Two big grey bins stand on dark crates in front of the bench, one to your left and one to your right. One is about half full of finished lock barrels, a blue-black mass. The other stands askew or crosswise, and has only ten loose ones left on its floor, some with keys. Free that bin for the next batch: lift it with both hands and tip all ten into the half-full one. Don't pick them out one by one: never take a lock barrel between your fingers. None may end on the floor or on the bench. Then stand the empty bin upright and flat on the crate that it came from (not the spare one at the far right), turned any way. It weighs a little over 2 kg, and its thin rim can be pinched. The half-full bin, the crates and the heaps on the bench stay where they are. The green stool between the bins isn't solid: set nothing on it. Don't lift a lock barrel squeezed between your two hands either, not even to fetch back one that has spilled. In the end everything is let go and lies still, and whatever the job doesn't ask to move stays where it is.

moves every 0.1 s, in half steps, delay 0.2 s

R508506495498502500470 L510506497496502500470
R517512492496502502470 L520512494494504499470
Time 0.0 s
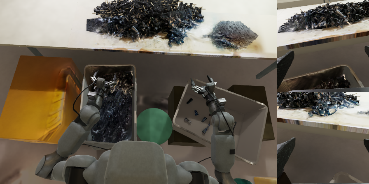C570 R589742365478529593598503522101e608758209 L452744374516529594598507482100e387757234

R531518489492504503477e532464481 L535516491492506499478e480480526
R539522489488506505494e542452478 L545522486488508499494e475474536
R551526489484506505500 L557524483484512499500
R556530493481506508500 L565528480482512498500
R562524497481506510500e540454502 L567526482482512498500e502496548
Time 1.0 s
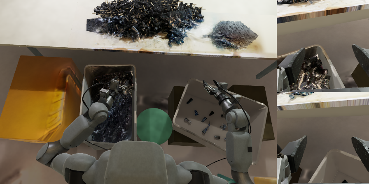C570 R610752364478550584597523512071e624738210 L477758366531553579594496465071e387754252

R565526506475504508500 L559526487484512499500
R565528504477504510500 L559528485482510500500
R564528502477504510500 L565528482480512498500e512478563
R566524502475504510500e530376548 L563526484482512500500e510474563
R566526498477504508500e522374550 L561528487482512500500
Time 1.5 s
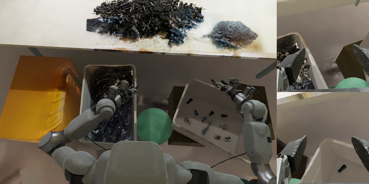C570 R625757366473564572594535504071e636713219 L494766360541565563589486457071e389751266

R571534490476506504500 L565528484482512498500
R569538484476506504500 L563530484482512498500e525484554
R569536480480504502500 L563530484482512500500e523478556
R568540474482506500500 L563530486482510500500
R563544468482506500500 L563530484484510499500
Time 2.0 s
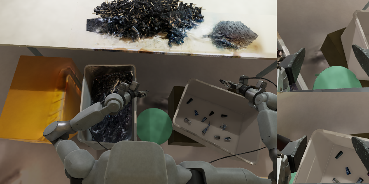C570 R639762366470574561591541495071e639686231 L510774355548574547584477450071e395747279

R557538465486506497500e489456535 L561532483484510499500e528482546
R559538461488508495500e492462523 L559532485484510497500e524472550
R556540453488506495500 L557530487484510499500
R550538453494506495500 L555532487484510499500
R546538452495508492500 L553530487488508499500e532480539
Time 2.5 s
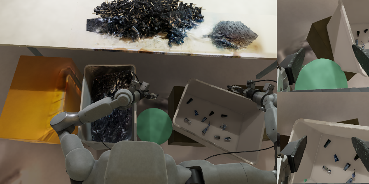C570 R653772357474581553591538485071e637676238 L526782350553579530578467447071e403744290

R540540450495508494500e495480492 L549530488488506499500e526470540
R532534451497506494500e492464503 L547530488490508501500
R539538442497506488500 L547530488490506501500
R535546441499508490500 L545530488490506499500e531478531
R529542445501506492500 L543530488490506499500e525470536
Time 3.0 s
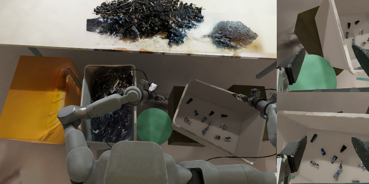C570 R664781345484584552593531478071e637674235 L539790346556581518575461446071e411741298

R527542445501506492500 L536532495492504503500
R529542445501508492500 L541532488492504501500
R529544443501506492500 L543532488494504499500e532482525
R529546443503504492500 L541538488e531474527
R528546447503506492500 L535538491498502502500
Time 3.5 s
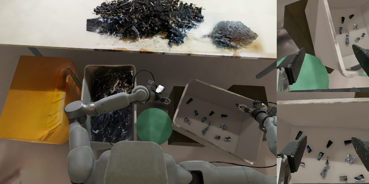C570 R672791332494583555593524473071e637672232 L551797342558581509571455446071e419739304

R513530467 L521522492
R510528473502502496500 L520520496e518476519
R516524479504500496500 L524524496e520472522
R515534469502502498500 L522526494
R512522481 L512518497
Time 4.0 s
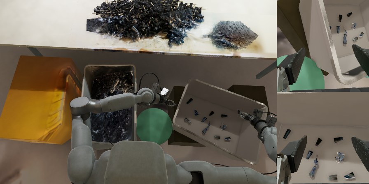C570 R677799324500582558594520472071e637674231 L558803340558581508571455446071e425735308

R509518487 L510514499
R509516491502500498500 L512516497e513482513
R509516491 L514518495e516476517
R507516489 L508514499
R507512491 L506510499
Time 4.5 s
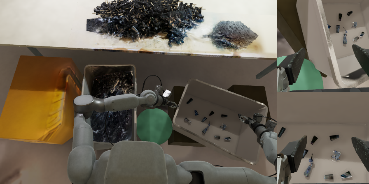C570 R680804320502581559594519471071e638678231 L561807339558581508571455446071e428733310

R507512493 L508510499
R507512493 L510512499
R506512495 L510514497e513490509
R504508498 L506508497e509486507
hold
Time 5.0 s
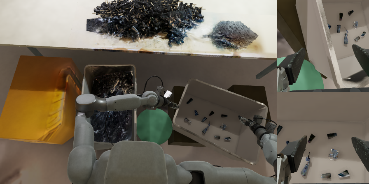C570 R682807318502581559594518471071e638680230 L563810339558581508571455446071e431732311

hold
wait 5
L508510497
L513518493
L521532486500500502500
L526542482
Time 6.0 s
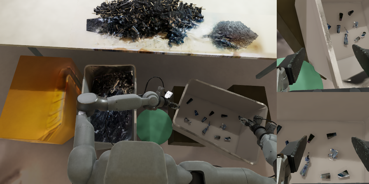C570 R682807318502581559594518471071e638681230 L565812338557581508571455446071e434731312

L530556479500498504500
L530566479
R500498500 L530570477
R500498500502500498500 L515574485
L501578492e517548470
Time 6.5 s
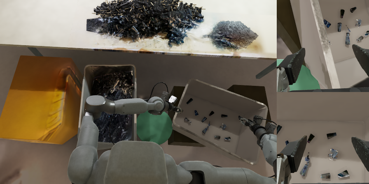C570 R682807318502581559594519471071e638681230 L573824334556582509572456446071e441737310

L492562497e508542473
L484532497
R502498500 L474512506
R502500498 L462508507502496504500
L455508508503494508500
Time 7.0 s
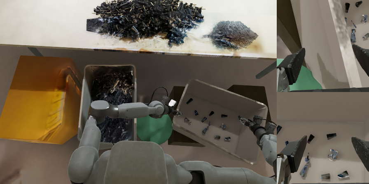C570 R682807318503581559594518471071e638681230 L572834333557582508572455447071e443744306

L454506504503496510500
L454504504503496510500
L450504504503496510500e467510489
L450504504503494510500e467512487
L448504503503494510500
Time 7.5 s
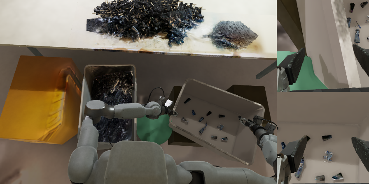C570 R682807318503580559594518471071e638681230 L563834333551585512576461448071e437743306

R502500500 L446502501503494510500
L430502502505492512500
L414502505505492516500
L436506504503494514500
L438506503503494514500e467506487
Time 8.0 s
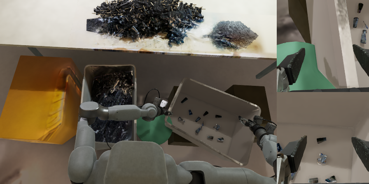C570 R682807318503580559594518471071e638681230 L550833333544588518582469451071e430744304

R500498500 L434504500505494514500e464508483
L436506502503494512500
L444506501503494510500
L450506500503496510500
L454506502503496510500
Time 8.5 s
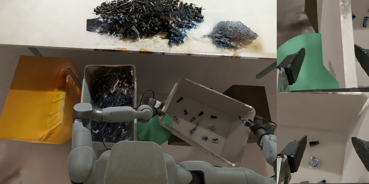C570 R682807318503580559594518471071e638681230 L538832333536591522586477454072e423743302

L466508503503496508500
L468508505501496506500
L466506505501498506500
L464506505503496508500
L464508507503496508500
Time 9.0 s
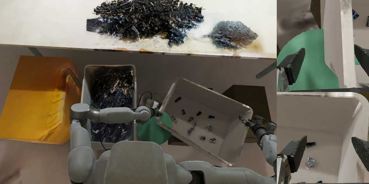C570 R682807318503580559594518471071e638681230 L533831332533591523587480455072e420743301

L472508504501498506500
L472508506501498506500
L468506507501498508500
L470508507503496508500
L476508506503498506500e491506491
